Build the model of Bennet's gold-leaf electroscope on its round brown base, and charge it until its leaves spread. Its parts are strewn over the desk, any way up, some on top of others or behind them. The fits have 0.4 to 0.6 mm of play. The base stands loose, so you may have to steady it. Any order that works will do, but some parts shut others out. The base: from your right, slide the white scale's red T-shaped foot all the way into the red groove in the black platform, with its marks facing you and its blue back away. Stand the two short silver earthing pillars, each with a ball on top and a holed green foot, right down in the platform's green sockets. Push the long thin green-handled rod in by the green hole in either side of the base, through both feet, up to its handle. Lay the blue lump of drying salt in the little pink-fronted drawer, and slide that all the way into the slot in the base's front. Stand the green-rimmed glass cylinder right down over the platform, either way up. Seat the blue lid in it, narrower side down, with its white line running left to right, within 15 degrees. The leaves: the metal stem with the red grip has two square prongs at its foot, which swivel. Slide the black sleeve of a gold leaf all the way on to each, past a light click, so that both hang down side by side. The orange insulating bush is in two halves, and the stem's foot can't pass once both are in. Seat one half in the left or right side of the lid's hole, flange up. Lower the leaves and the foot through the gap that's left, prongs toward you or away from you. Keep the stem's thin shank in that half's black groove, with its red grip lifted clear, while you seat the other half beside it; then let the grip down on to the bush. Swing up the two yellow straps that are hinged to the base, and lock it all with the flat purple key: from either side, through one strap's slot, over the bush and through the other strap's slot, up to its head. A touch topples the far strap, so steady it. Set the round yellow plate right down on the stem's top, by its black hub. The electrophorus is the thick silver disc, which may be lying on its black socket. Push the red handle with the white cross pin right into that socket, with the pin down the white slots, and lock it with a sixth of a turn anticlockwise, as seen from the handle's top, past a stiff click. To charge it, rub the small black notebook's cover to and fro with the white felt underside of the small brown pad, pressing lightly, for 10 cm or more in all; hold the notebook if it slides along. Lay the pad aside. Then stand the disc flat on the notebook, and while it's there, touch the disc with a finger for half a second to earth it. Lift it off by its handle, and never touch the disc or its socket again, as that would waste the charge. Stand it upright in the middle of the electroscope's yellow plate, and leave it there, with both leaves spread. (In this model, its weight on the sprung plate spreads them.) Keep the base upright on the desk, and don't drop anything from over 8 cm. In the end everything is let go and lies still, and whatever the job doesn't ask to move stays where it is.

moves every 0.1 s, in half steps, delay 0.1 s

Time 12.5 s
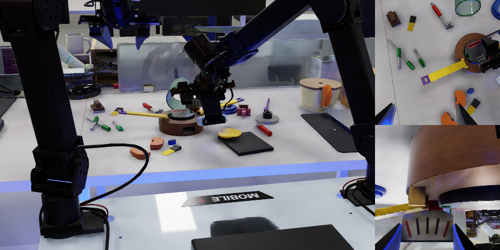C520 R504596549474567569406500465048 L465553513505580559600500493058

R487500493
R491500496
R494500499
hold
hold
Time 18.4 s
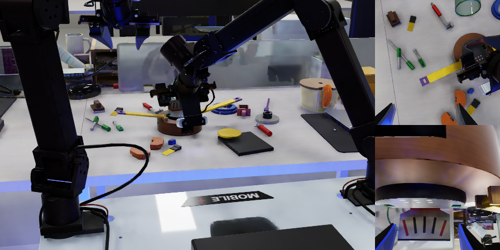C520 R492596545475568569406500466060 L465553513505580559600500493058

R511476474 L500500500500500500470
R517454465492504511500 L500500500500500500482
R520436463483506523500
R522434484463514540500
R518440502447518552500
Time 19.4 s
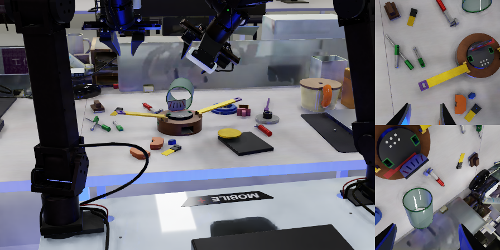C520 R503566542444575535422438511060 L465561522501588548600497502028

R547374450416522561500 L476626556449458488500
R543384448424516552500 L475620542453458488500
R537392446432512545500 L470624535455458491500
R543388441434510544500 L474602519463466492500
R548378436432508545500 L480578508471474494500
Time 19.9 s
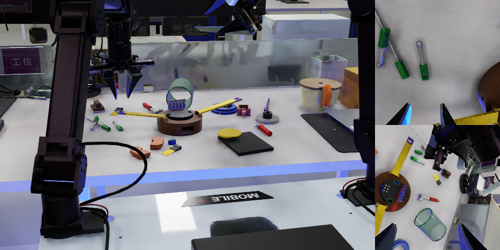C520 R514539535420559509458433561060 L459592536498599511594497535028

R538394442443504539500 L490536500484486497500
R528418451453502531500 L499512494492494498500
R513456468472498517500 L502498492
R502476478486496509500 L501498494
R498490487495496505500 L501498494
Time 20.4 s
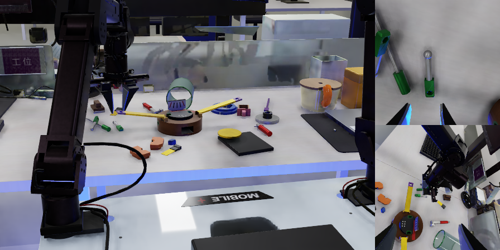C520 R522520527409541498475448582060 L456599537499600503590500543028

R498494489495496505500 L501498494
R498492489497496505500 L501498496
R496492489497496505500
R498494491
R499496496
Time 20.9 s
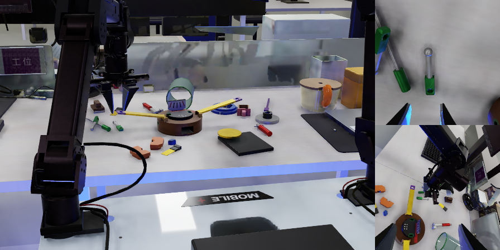C520 R521520526408540497475450583060 L457599537499600502590500543028

hold
hold
hold
L500510500
L502522500
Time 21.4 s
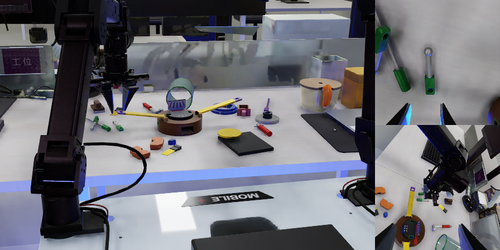C520 R521519526408539496475450583060 L457599537500600502590500543028

L502532500
L502532502
L502530502500498498500
L501520504
L501518504
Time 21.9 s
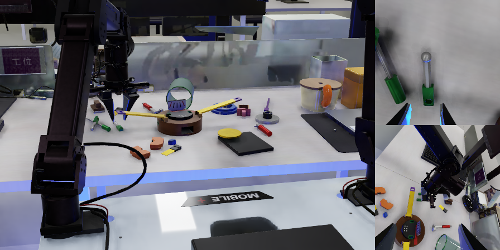C520 R521519526408539496475450583060 L457605536500600501590499544028

L500520502
L500522500
L500520502
L500520502
L498520502
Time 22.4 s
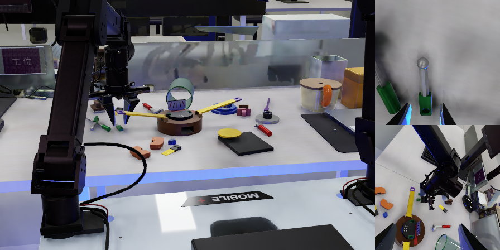C520 R521519526408539496475450583060 L457608537500600501590499544028

L498516502
L500510502
L500506500
L500506500
L498506500
L498506500
L500506500
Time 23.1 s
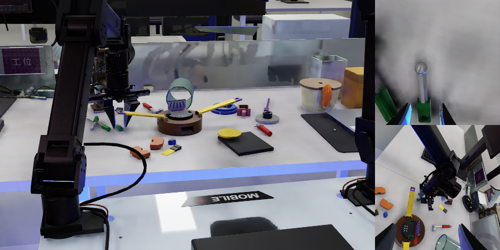C520 R521519526408539496475450583060 L457610537500600501590499544028

hold
hold
hold
L500500500500500500472
L500500500500500500472
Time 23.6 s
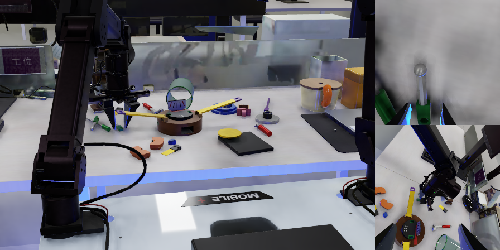C520 R521519526408539496475450583060 L457610537500600501590499544021

L500500500500500500486
L500500500500500500489
L500500500500500500489
L500500500500500500489
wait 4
R486504499498500500460 L500492500
R473510501498500500460 L500482500
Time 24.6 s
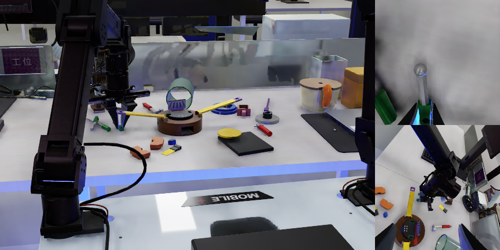C520 R521519525408539496475450583054 L457610537500600501590499544012

R465516501498500500472 L507456504505508497490
R466518505500502498492 L515432505509514494490
R480512506 L549410520528538481490
R493506507 L581402533544562472490
R499504506 L603396537559580469490
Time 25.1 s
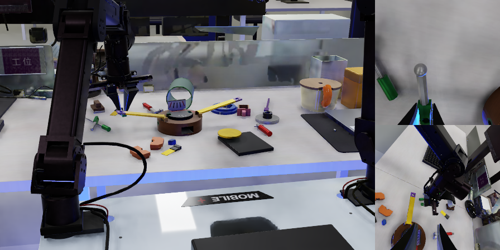C520 R515522524408538494474450583019 L462598539508599511594489531012

R501504506 L603394535565586470490
R501504506 L603374525579592475490
R501504506 L609360514588596479490
R501502504 L602356500591590486490
L592360490590582490490
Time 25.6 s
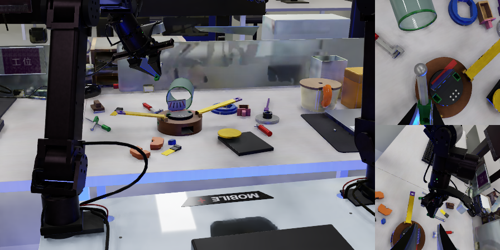C520 R515522525408538495475450583019 L484573542547578542585474455012

L577366473589574494490
L573366462591572494490
L566366448593568496490
L560368437595564497490
L547390440582552498490
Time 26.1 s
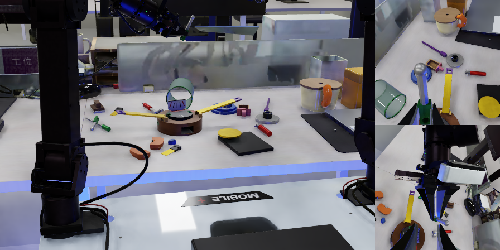C520 R515522525408539495475450583019 L500546534576544548545517412012

L535412450566540497490
L518452473539522498490
L509474487519510498490
L505486497508504500490
L505486497506502499490
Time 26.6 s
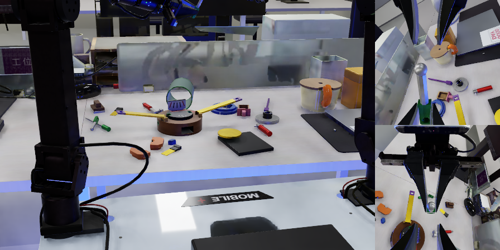C520 R515522525408539495475450583019 L505535527586528543527546416012

L503486496
L503488496
L502488498
L502492498
L500496498
L500496500
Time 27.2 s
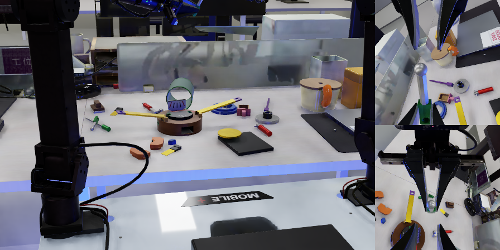C520 R515522525408539495475450583019 L505533527586527543527548416012

hold
hold
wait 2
R492504500498502500500
R484506501
R475508501
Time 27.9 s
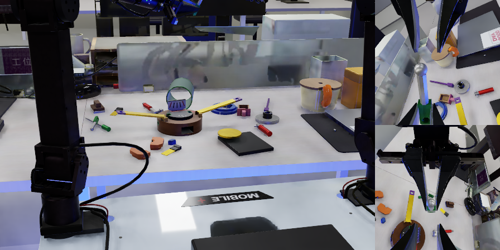C520 R514522525408539496475451583019 L505533527587526543526548416012

R475508503496502499500
R477510503
R487506503
R487502502
R487506502
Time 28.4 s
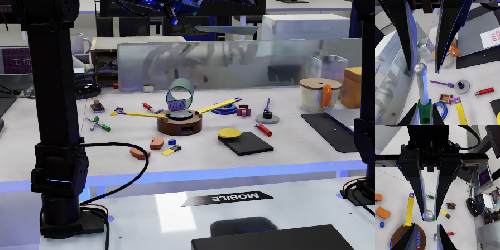C520 R510524525408540496475452584019 L505533527587526543526548416012

R484508501
R485508501
R485506501
R489504502
R494504501
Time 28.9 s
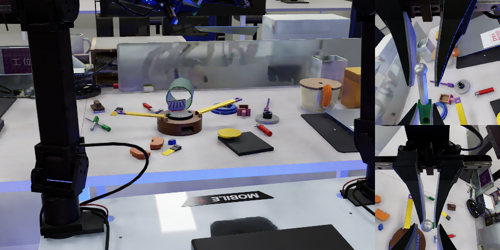C520 R507525525408540496475452584019 L505533527587526543526548416012

hold
hold
hold
hold
hold
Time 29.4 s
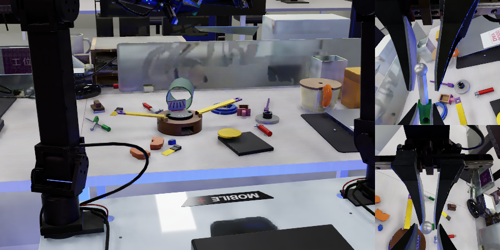C520 R506526525408540496475453585019 L505533527587526543526548416012

hold
hold
R500498500500500500480
R500498500500500500480
R500498500500500500493
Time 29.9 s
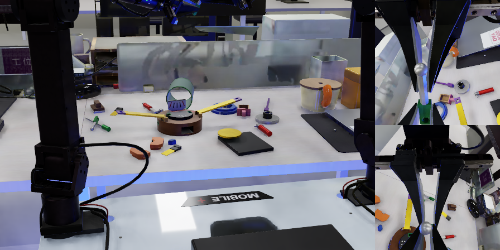C520 R506526526408540496476453585007 L505533527587526543526548417012

R500498500500500500494
R502498500500500500494
R500498500500500500494
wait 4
L500502500498500500514
L500502500498500500513
L500502500500500500511
hold
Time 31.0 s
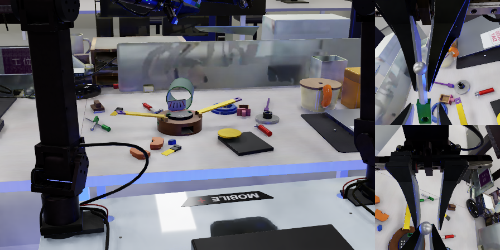C520 R506525526408540496476452585006 L505533527587526542526548417023

hold
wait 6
R496524511495500495494 L486494491
R489548524492500490494 L469490483
R482578537487502483494 L442490472496498499500
R481590543484502478494 L424494464494498501500
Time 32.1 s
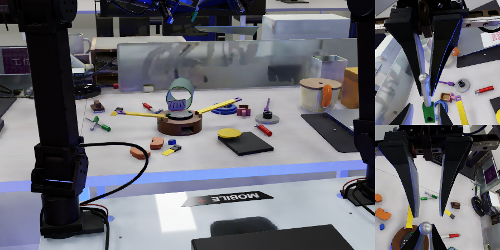C520 R504531528410543493474458587006 L501532525586526543527549417024

R483610545483504474494 L407522465484488499500
R485624544479504471494 L398550469474478497500
R490632541480502469494 L387576465465468493500
R493634535480500469494 L379586455461462490500
R499632526480498469494 L389584445462462486500
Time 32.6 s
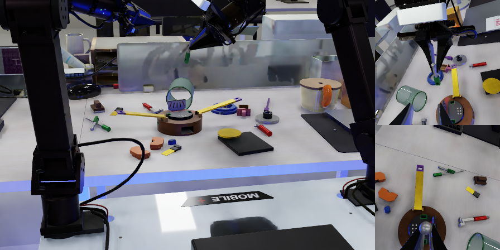C520 R500559538420558486469480593006 L476541517578532554543535417024

R504632521480498469494 L404580442464464485500
R506606511484498476494 L417582436467462481500
R507582506491498484494 L422584431468460479500
R505546503497498493494 L443568439473468480500
R504532501 L461552451481476484500
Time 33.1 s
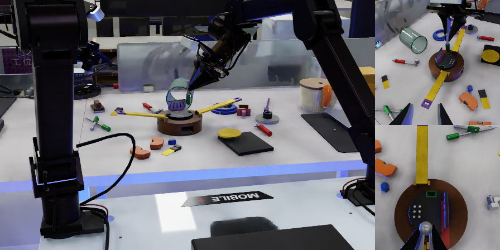C520 R499585542431568475466499594006 L453560503561540568572509431024

R504518501 L485526473490490490500
R504508501 L498508489495498493500
L505500497
R504502501 L505500497
L504502499
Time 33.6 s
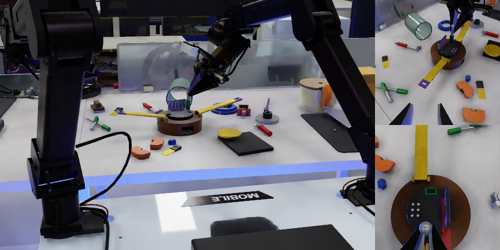C520 R499588542431568475465499594006 L450565498557541571577502436024

L504500499
hold
hold
hold
hold
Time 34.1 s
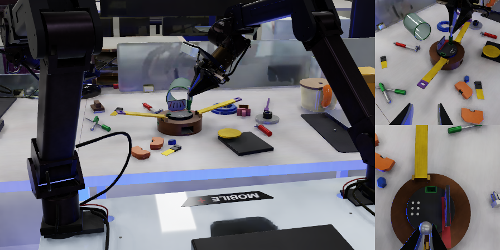C520 R500588542432569475465499594006 L450565498558540571577500436024

hold
R502500500505500495494
R502500502510500490494
R502498502508500491494
R498494498
R498494498
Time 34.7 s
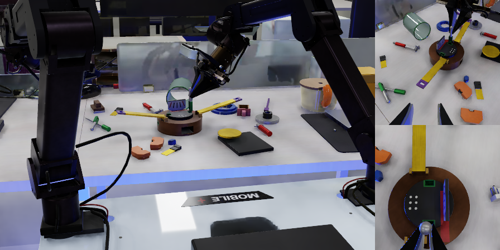C520 R501589543435573478465498594006 L450565498558540570577500436024

R500494498
R498494498
R498494498
R498496498
hold
hold
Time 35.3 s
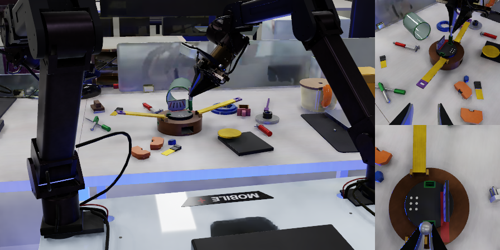C520 R500589543435573478465497594006 L450565498558540570577500436024

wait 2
R500502500499498506494
R502504500498496510494
R498502500498496510494
R498498502499498506494
R496498501
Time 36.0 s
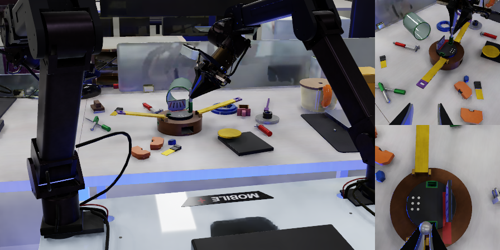C520 R501590542434571477464497593006 L450565498558540570577500436024

hold
R498502500
R498504500
R498508502
R498510502
R498514500
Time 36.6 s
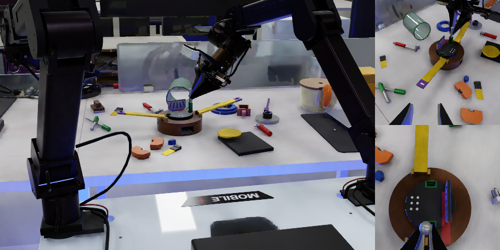C520 R501590542433571477464496593006 L450565498558540570577500436024

R498518500
R500522502
R500522502
R500524502
R500524502
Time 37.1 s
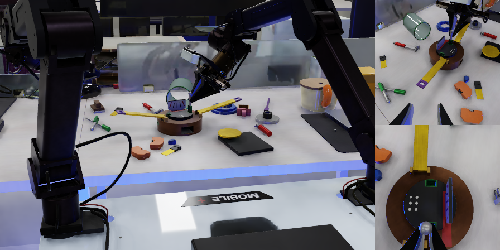C520 R500592542433570477464496593006 L450565498558540570577500436024

R500524502
R500524502
R500520502
R500500500
R500500500500500500494
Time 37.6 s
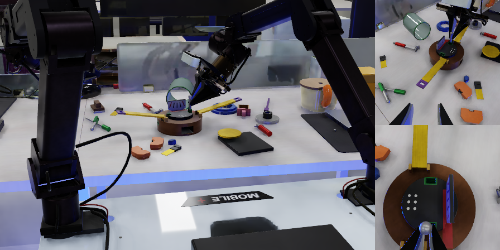C520 R500594542432570477464496593006 L450565498558540570577500436024

hold
hold
hold
R500502500500500500514
hold
hold
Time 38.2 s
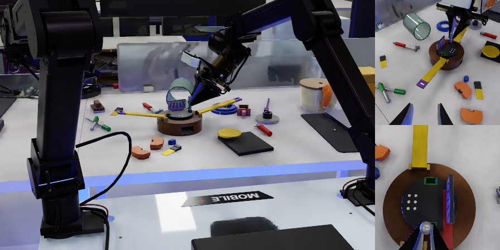C520 R500594542432570477464496593013 L450565498558540570577500436024

R500502500500500500491
R500502500500500500490
R500500500500500500494
hold
hold
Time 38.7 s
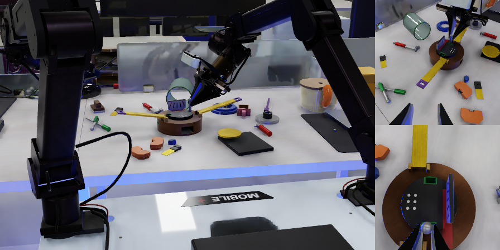C520 R500595542432570477464496593010 L450565498558540570577500436024

hold
R500506500
R500512500
R500516500
R500516500
R502514500
R502512500
R502508500
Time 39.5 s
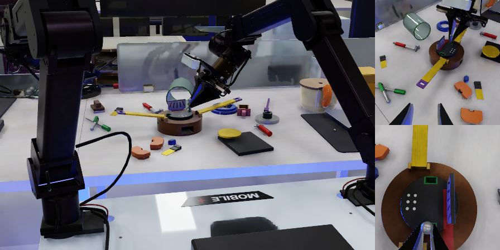C520 R500596542432569476464496593008 L450565498558540570577500436024

R502508500
R502508500
R500506500
R500506500
hold
hold
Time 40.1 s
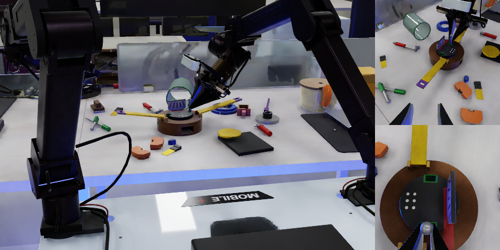C520 R500596542432570477464496593008 L450565498558540570577500436024

hold
R500500500500500500511
R500500500500500500511
R500500500500500500506
hold
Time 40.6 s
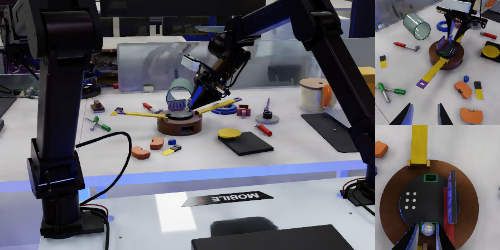C520 R500597542432570477464496593018 L450565498558540570577500436024

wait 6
R513486505 L491518516494494499500
R525472509 L481536535488488498500
R552446517499506504500 L465568562482474498500
R571424523498510508500 L453590580476464497500
R582412519497520514500 L452592584478460496500
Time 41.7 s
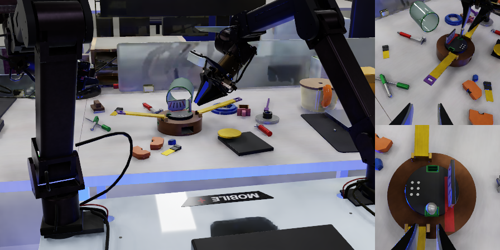C520 R507592544432570478466497594018 L447574506553546571582492444024

R582418508497526516500 L458582577485460495500
R590418498496534520500 L462588578487454491500
R599416494497540524500 L461600580488448489500
R608420481496544528500 L466584567492450490500
R608424469498544528500 L471560551498458491500
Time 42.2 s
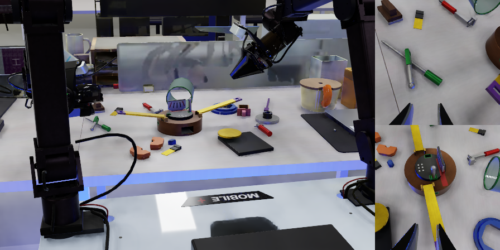C520 R531575545421561496492496600018 L440598523533555577594478475024

R595440456499540526500 L481524531501474496500
R583450452501536527500 L487506514502486500500
R583468435502538529500 L493496505504494503500
R586478419504542531500 L493498503
R566486428505536527500 L494500501
